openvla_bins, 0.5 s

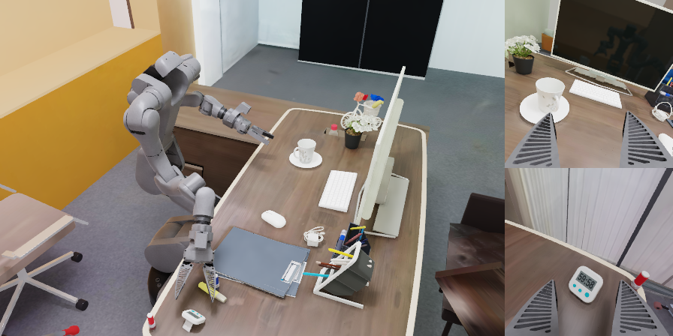R -188 422 1443, -7 94 -34, -99 -11 -12, 106. L 80 -134 2091, 87 50 -6, -22 27 -94, 119. Camera 1240, 0 -83 -56

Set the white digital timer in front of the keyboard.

126 149 126 129 125 124 228 128 128 128 128 128 128 253
